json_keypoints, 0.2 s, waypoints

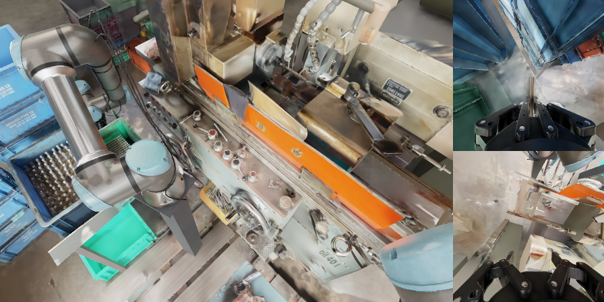R 375 -505 723, 47 -1 -88, 1 100 0, 88. L 199 1030 20, 0 0 -100, 73 69 0, 11. Camera -227 57 1160, 46 26 -85, 49 -87 0
{"right": {"points": [318.3, -504.2, 828.9, 374.6, -558.7, 723.4, 375.4, -451.2, 723.0]}, "left": {"points": [198.6, 1030.6, 139.8, 210.1, 1041.0, 19.8, 187.4, 1019.6, 19.8]}}

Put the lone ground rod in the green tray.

{"right": {"points": [318.3, -504.2, 829.0, 374.7, -558.8, 723.4, 375.4, -451.2, 723.1]}, "left": {"points": [199.4, 1030.5, 149.0, 207.2, 1037.5, 29.1, 192.5, 1023.7, 29.0]}}
